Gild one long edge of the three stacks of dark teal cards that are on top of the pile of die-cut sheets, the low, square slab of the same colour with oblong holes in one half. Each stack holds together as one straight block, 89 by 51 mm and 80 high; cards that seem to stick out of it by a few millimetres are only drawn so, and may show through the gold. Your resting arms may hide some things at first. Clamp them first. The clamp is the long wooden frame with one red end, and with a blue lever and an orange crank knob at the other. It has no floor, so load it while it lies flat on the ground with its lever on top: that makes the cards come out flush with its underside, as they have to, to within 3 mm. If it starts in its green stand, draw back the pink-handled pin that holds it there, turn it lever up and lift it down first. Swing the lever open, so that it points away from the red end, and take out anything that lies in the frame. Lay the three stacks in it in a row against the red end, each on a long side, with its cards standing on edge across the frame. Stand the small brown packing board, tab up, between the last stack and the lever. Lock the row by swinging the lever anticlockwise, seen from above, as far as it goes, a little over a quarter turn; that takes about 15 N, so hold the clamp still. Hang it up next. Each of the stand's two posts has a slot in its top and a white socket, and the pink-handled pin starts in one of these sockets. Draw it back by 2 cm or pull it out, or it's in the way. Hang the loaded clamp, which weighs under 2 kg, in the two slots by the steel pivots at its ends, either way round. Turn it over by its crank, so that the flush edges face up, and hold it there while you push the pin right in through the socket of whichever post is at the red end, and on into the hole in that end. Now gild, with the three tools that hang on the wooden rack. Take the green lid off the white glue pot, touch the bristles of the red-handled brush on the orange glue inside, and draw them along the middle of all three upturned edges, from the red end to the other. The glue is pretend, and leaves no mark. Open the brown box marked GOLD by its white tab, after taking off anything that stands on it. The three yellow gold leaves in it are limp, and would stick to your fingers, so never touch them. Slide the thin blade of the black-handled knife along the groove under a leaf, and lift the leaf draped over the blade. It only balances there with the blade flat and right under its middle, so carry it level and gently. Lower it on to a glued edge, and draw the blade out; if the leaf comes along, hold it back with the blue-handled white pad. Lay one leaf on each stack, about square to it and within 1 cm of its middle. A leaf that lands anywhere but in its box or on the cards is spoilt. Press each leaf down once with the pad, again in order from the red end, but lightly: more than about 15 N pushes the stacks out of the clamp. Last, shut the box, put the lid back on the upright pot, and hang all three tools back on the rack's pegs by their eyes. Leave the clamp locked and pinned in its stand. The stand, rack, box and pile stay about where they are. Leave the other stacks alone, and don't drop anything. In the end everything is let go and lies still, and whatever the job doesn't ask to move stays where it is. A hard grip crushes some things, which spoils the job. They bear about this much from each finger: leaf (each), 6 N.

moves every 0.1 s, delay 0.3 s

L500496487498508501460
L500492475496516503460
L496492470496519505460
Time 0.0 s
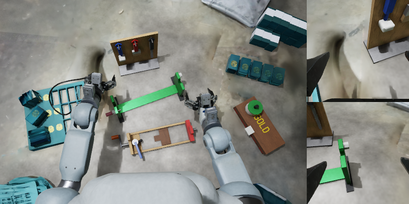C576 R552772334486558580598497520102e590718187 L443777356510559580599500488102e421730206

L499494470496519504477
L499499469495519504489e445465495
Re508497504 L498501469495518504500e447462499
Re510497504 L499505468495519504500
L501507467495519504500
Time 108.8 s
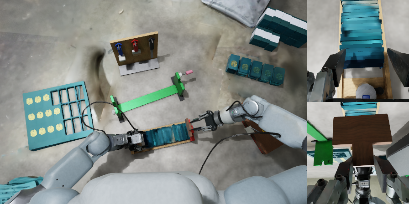C576 R544782289422560484522503402030e633667251 L494805275566574511519498402053e390712205

L472484485502500495482
L472483485502498495500
L473483484501495494500
L474481485502493493500
L474482484502491494500
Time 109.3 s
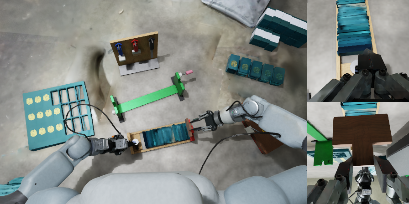C576 R544782289422560484522503402030e633667251 L480796269573568510514499401000e378698202

L474482484501489494500
L475482485498487495500
L474483486496485496500
L479485490494484499500
L483489492492484501500
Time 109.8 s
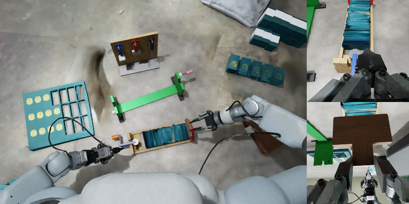C576 R544782289422560484522503402030e633667251 L467786263578558525531499405000e369679196

L489490496491485502500
L491493498489486504500
L495494501488487504500
L497494503488488504500
L497495504489488505500
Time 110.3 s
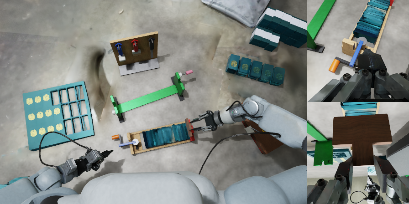C576 R544782289422560484522503402030e633667251 L456780262567563539558488420000e363661198

L497495505489488505500
L498495505489488504500
L497495507489488505500
R487503496 L497495507489487505500
R474507493 L498493509490487504500
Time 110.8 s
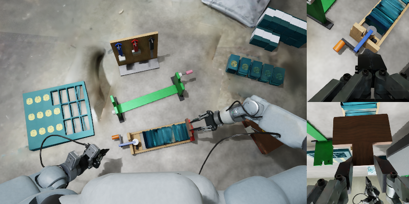C576 R544782289422560484522503402030e633668251 L453780264550578538578480440000e361655204

R466508487 L498494509490487504500
R467509487 L497495509489487505500
R468509487500500499490 L498495509489487505500
R468508487 L498494511490488504500e506530503
R467507486 L498494511491487504500e505530512
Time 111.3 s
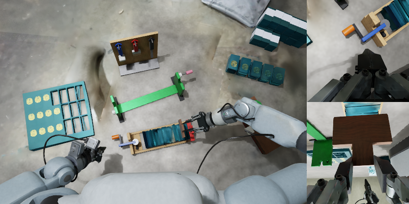C576 R535785288422560485521503402030e631670254 L449779266532590529592479467000e363662199

R467508487 L494495511490488506500
R467508488 L498497509489488505500
R468508488499499499490 L498498513491487505500e510537523
R468509488 L501506512490487505500e509535533
R467508487 L502512511489488506500
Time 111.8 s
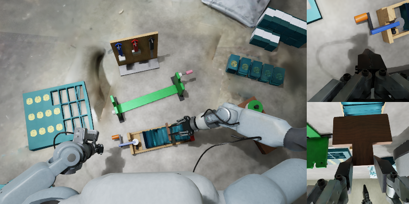C576 R518789284422561486521504402030e627677259 L446779269516598513599485495000e369680199

R468509487e483510519 L510521511490490504500
R469509487500500499490e482509520 L514527511492492503500e519534535
R470509489 L516530508493494503500e514522534
R469507489 L515530507495497503500
R472509489 L516528504497499501500
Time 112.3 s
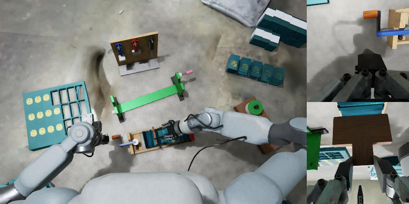C576 R502794280423562486521503402030e620684267 L448785273506600497598495518000e378701211

R478510492e482509514 L513524502498499500500e506507520
R484509495e483505515 L511519501498500500500e499499523
R492506497 L503511502
R499509499 L504509502
R501511500 L506509502e498497515
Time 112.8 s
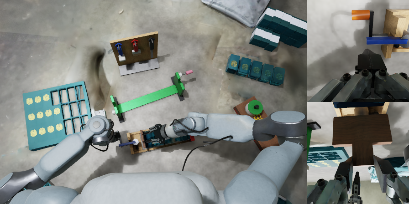C576 R488798276423562486521503402030e611690273 L456798275504599490597499523000e385710222

R501512499 L507509500e495493520
R501510498e492500508 L502507501
R501509498e492498509 L502507501
R502508499 L504507501e498496514
R501508501 L505506501e497494518
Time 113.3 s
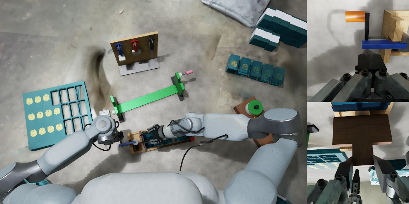C576 R486802276423563486521503402030e608692276 L458803276503599490597499523000e384708229

R500507500 L501505502499501501500
R500505498 L500503501
R501502498e497498504
Re498498504
hold
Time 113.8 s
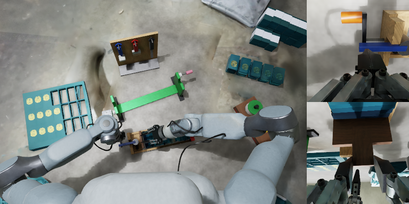C576 R486806276424563486521503402030e605692278 L460806276503599489597500523000e384707234

hold
hold
R501503500
R502506499499500500490
R503508498498500501490
R503506498
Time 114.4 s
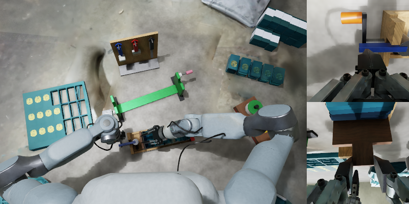C576 R486806276424563486521503402030e604692279 L460806276503599489597500522000e384708235

R502507499e495499505
R500507498e493500506
R501506499
R502506501
R501507500
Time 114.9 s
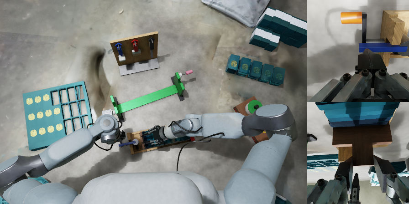C576 R487809276423562485521502402030e603693279 L460806276503599489597500522000e384708235

R501505499
R501506499
R501506499e494500504
R501507499e494500505
R502506500
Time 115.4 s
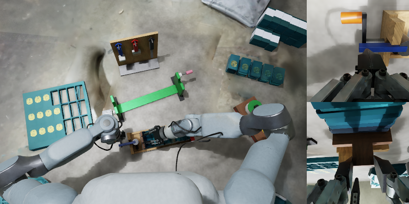C576 R487811276423562485521502402030e601693280 L460806276503599489597500522000e384708235

R501505501
R501504500
R501505498
R501505498
R501504499
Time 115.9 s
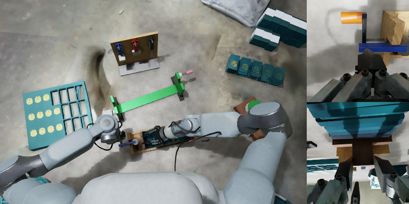C576 R488814276423562484521502402030e600694281 L460806276503599489597500522000e384708235

R500500500
hold
hold
hold
hold
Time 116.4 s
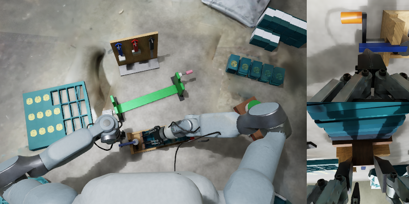C576 R487814276423561484521502402030e599694281 L460806276503599489597500522000e384708235

R500500500500500501521
R500500500500500501521
R501501500500500500518
R500501499500500500506
hold
hold
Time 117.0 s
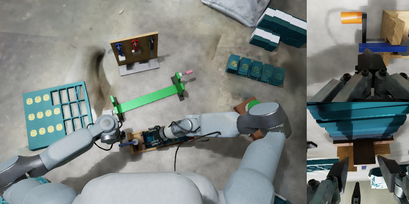C576 R487814276422561485521502402046e599694281 L460806276503599489597500522000e384708235

hold
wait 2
R508479501500502499500
R516457501499504499500
R521457502498507498500
R523467500498509497500
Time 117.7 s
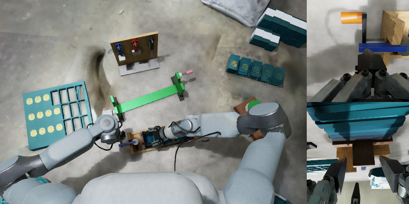C576 R488813276423562485521502402049e601693281 L460806276503599489597500522000e384708235

R526476497497510497491
R527479498497511497491
R528481499497512496493
R528482499497513495500
R528484500497514495500
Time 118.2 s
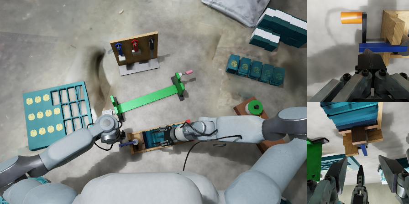C576 R501798277425565494505497400044e617680273 L460806276503599489597500522000e384708235

R529485501497514496500
R530487502497515495500
R531489503497515494500
R530489502497515495500
R531490503497516495500
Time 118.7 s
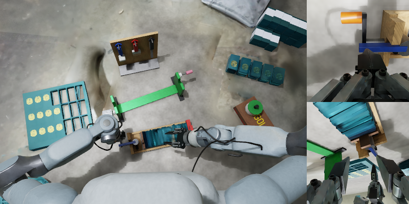C576 R517791277431572509479493402040e629670260 L460806276503599489597500522000e384708235

R531493503497517494500
R530494503497517494500
R527496503496517495500
R526498504496517495500
R523502504497516494500
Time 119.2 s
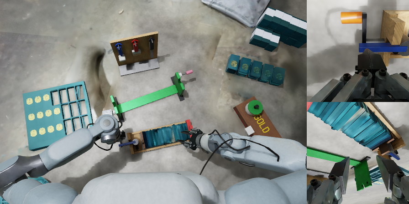C576 R534787279445580524450491414040e636662247 L460806276503599489597500522000e384708235

R520504504496516494500
R516507504495516494500
R514509506496516494500
R508513505496516494500
R506516505495516494500
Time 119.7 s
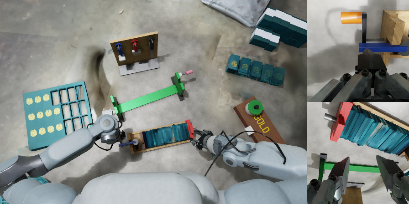C576 R547789281463587532425493435040e637659242 L460806276503599489597500522000e384708235

R502518506495515494500
R501517507496513495500
R499514505497509497500e491519511
R500512504498507497500e493516507
R499510503498506498500
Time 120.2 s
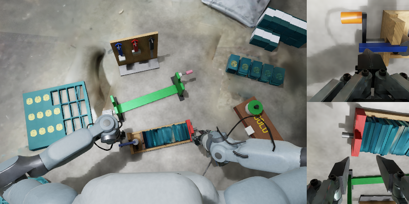C576 R552796283483593532408497460040e634667250 L460806276503599489597500522000e384708235

R498508503498505498500
R500507503499504498500
R498507503499504499500
R499508502498505499500
R499507503499504498500
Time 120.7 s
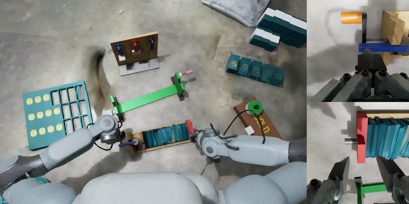C576 R552802285492595530404500471040e630674255 L460806276503599489597500522000e384708235

R500503502
hold
hold
hold
R499510503 L500508500
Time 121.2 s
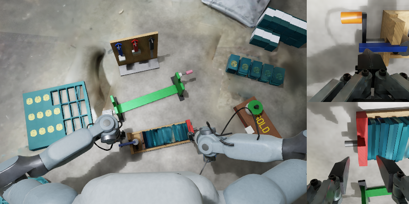C576 R551804286496596528403502477040e627678258 L460806276503599489597500522000e385708235

R499518505 L500515500
R499519506 L500517498
R501511504 L499510497e498495509
R500508503 L499507498e496494511
R499509503 L497507501
R499510503 L498508501
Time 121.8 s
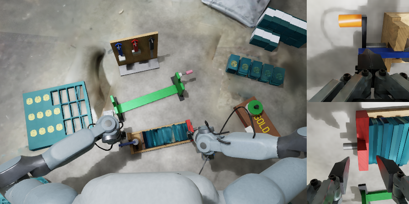C576 R551810287496596528403502477040e625680260 L460811276503599489597500522000e386709235

R499508503 L500507500
R499507503 L500507500
R499507502 L500507499e499497507
R500508502 L500507498e499496508
R499506502 L498504500
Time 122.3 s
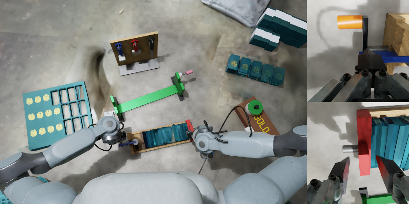C576 R551814289496596528403502477040e624683261 L460814276503599489597500522000e385708238

R499502501499500500460 L497502501
R499500500499500500460 L498501501
R499500501500500500471
R499499502500500500487
R499499502500500500487
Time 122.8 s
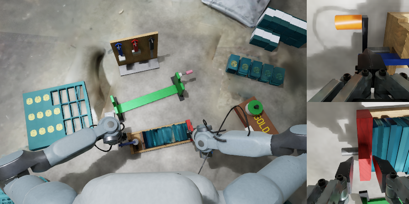C576 R551817289496596527403502477021e623684262 L460816276503599488598500522000e385707239

R499499502500500500487
R500500502
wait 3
L503499490
L505499479
L510499471
L513500471
L515499475
L517499478
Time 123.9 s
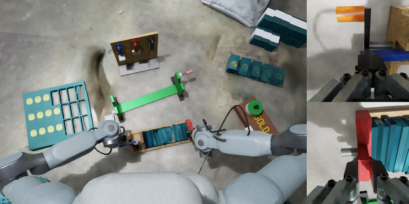C576 R551817289496596527403502477014e622684262 L461816272502599489597500523000e385707238

L517499483
L517499485
L516499488
L517499489e506505506
L517499491e507505508
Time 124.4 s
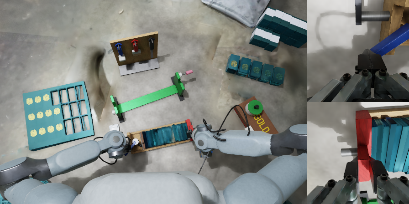C576 R551817289496596527403502477014e622684262 L466816262502599489597500523000e386709235

L517499493
L519499495
L522499495
L527498495
L530497496499500497500
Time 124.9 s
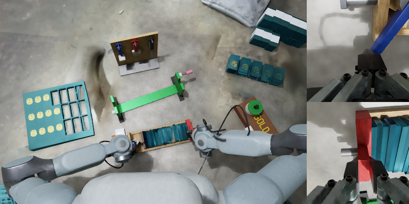C576 R551817289496596527403502477014e622684262 L472817258501599489597502523000e390712236

R497500497 L531497497499500496500e514508513
R495500496 L534497499500501496500e514507515
R493500495 L536497501500501496500
R492500494 L539496502500501495500
R492500494 L535496504500500496500
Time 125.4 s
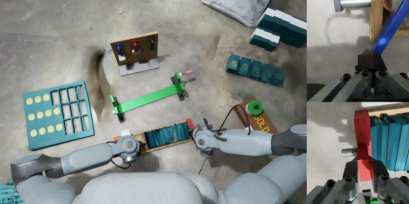C576 R553817291498596528403504478015e623684262 L477817257498599488597505523000e395716239

R492500494 L532496504501500497500
R492500494 L523496502501500497500e510503513
R492500494 L515497501500500497500e503499511
R492500493 L514496503500501496500
R492500493 L514496503501501496500
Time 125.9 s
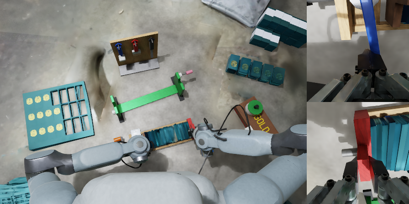C576 R553817291498596528403504478015e623684262 L488817257499599488597503523000e402720242

R492500494 L501496501501500496500
R492500494 L488496500501500496500
R492500494 L487479502
R492500494 L492463502
R492500494 L508466516500500498534
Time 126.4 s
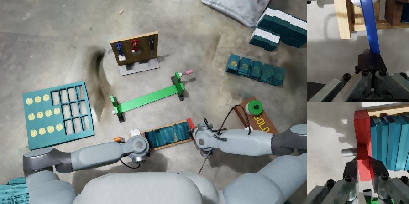C576 R553817291498596528403504478015e623684262 L487817257502599488597501523000e400718245

R492500494 L512479527500499499534e505493528
R492500494 L513488533500498499527e510493534
R492500494 L511492535500499500509
R492500494 L511493533
R492500494 L512492533500498500500
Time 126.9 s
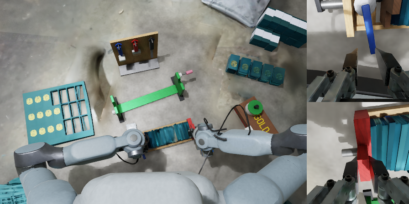C576 R553817291498596528402504478015e623684262 L487805262503599487597500524029e397714250

R492500494 L510491533503497501500e510490530
R492500494 L509490533506497502500e509486532
R492500494 L498492523511499504500
R492500494 L489495511515499504500
R492500494 L479502495513502504500
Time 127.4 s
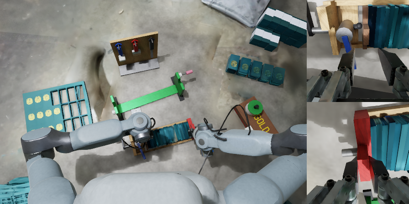C576 R553817291498596528402504478015e623684262 L492801278503599489596500528033e402711261

R492500494 L475508489511503503500e481487497
R492500494 L484506490506502502500e488487504
R492500494 L485505493504503502500
R492500494 L485505497506503501500
R492500494 L481507492505502502500
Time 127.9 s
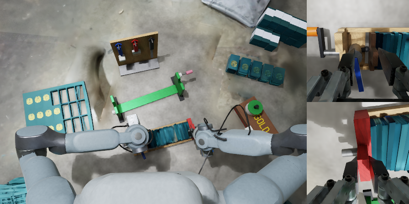C576 R553817291498596528402504478015e623684262 L484802283497599512596500528033e398707263

R492500494 L491504492
R492500494 L494503495501501500500e496494504
R492500494 L493503497502501500500e496493504
R492500494 L490503497502502501500
R492500494 L493502497502502501500
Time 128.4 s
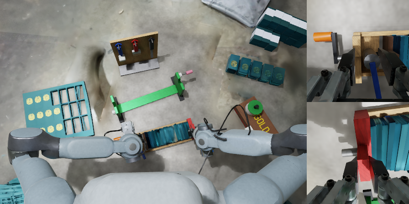C576 R553817291498596528402504478015e623684262 L477804281495598520597500525033e393704261

R492500494 L494502497
R492500494 L495503496502501500500
R492500494 L494503497
R492500494 L496502495501501501500e499496504
R492500494 L498500498e501497505
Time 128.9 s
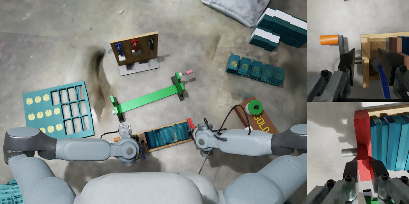C576 R553817291498596528402504478015e623684262 L473805281495597524597500523033e391702262

R492500494
R492500494
R492500494
R492500494
R492500494
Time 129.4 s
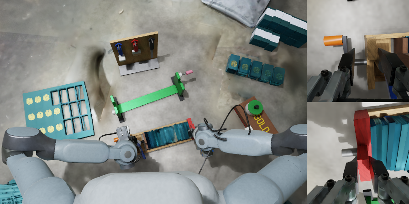C576 R553817291498596528402504478015e623684262 L471806280494596526597500522033e391701262

R492500494
R492500494
R492500494 L503508500500499500500
R492500494 L504514500500498500500
R492500494 L503515500500497500500
R492500494 L500509501
R492500494 L501507501
R492500494 L501508501500498499500
R492500494 L502509501
R492500494 L500508501
